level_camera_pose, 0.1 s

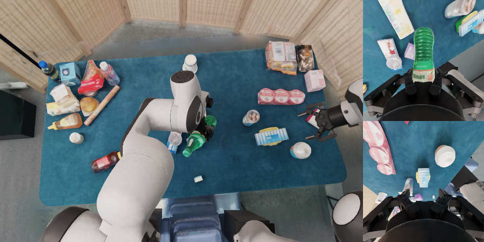R 493 912 204, -58 81 -13, 20 -2 -98, 85. L 73 915 166, 21 90 -37, 88 -34 -32, 55. Camera 1100, 0 97 24, 100 0 0
R623728301442581487520498402085 L518729291521590463588466468055

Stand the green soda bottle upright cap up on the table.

L512723282524585452593467488016
